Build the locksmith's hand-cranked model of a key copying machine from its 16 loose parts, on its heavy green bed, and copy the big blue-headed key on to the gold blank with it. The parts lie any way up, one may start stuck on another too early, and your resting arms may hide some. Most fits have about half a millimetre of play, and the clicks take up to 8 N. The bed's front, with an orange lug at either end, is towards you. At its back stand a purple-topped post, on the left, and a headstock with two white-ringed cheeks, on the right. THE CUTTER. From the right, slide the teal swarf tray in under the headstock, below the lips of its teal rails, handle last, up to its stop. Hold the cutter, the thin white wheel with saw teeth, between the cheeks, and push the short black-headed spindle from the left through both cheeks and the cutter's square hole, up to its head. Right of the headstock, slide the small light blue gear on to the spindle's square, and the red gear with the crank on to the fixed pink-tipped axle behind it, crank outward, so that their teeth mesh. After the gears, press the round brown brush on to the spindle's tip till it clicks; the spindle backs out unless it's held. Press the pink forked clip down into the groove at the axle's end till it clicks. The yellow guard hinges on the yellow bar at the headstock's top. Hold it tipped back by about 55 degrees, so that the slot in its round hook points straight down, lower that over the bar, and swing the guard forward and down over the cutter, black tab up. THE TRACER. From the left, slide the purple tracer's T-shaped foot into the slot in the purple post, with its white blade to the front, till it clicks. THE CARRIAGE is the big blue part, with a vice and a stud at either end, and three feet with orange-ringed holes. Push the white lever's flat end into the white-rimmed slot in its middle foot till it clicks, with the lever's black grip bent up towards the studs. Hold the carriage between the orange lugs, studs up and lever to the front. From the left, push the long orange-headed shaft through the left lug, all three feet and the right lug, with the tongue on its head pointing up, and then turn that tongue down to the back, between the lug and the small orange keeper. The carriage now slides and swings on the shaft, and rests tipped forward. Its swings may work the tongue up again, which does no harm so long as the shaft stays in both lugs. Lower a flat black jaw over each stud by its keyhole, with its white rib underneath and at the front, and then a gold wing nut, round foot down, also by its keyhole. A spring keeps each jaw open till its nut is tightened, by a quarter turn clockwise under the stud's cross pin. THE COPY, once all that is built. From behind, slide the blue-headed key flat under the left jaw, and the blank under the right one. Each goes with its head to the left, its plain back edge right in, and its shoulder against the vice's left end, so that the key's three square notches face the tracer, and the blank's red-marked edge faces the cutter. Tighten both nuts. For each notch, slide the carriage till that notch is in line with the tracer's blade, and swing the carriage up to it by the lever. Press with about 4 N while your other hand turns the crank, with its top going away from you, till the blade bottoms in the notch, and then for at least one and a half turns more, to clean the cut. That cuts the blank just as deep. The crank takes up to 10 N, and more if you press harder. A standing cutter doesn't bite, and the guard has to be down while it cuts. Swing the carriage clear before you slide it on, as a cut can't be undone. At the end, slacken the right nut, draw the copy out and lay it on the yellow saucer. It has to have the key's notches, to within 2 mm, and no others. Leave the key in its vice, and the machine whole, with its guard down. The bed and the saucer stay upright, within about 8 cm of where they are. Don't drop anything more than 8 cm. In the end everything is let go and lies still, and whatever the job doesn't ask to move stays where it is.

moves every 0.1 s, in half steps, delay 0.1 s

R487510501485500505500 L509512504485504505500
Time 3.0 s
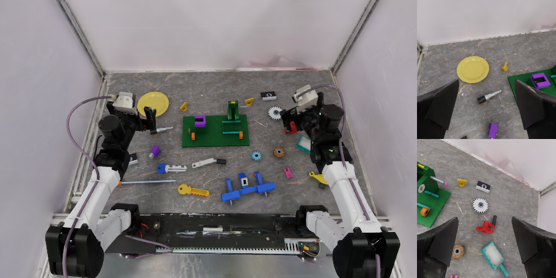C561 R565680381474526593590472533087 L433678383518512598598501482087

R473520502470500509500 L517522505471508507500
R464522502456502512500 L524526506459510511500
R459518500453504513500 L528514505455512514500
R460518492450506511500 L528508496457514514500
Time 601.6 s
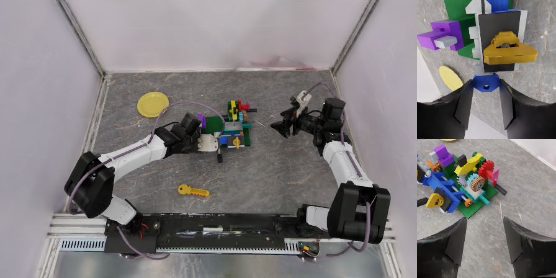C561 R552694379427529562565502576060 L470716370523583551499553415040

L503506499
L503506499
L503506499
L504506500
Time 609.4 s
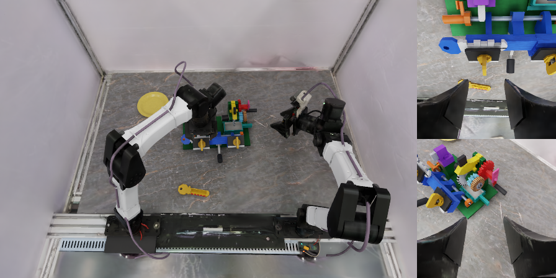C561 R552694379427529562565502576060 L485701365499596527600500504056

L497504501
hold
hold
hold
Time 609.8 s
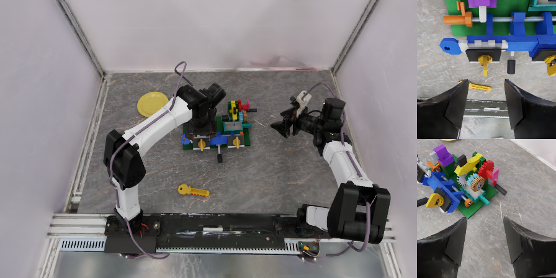C561 R552694379427529562565502576060 L484702366498596527600500505056

hold
L498520499502500501473
L498534499504500502473
L498542499504500500479
L503520503508500497500
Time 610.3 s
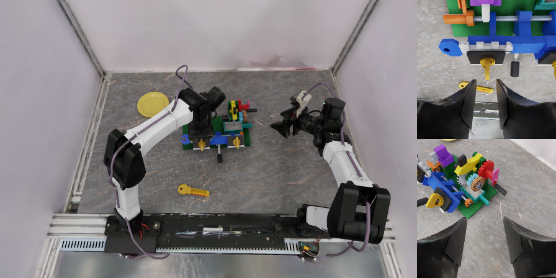C561 R552694379427529562565502576060 L483707365496597525600503505030

L509506508509500493500
L510498507509500493500
L509498504509500493500
L506494501507502494500
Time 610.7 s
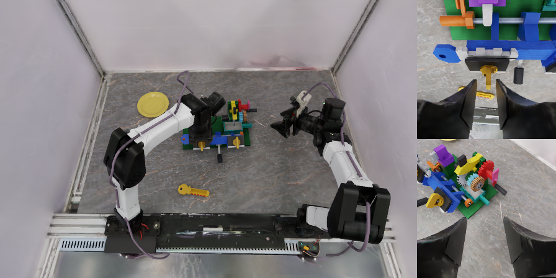C561 R552694379427529562565502576060 L483712365495596526600504505029

L506492501507502494500
L506490501507500494500
L505494498507502494500
L505492498507500494500
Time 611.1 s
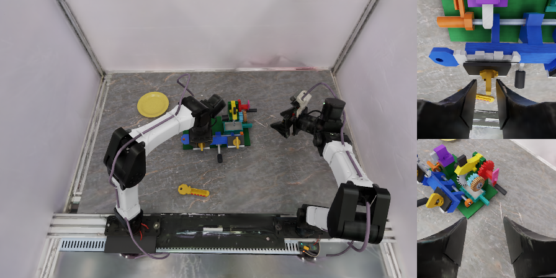C561 R552694379427529562565502576060 L483715365495596526600504505029

L504486500507500494500
L507478503507500494500
L507474503507502494500
L507474503507502494500
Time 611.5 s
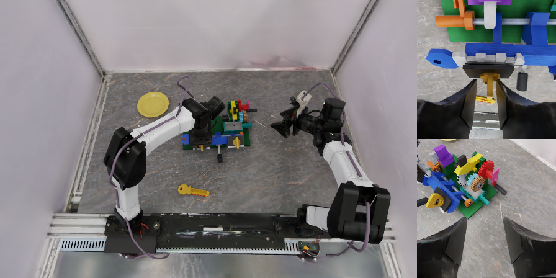C561 R552694379427529562565502576060 L482716365494596526600504506029

L506474502507502494500
L506474502507502494500
L506476502507502494500
L506478501504502495500
L504488500
L503496499
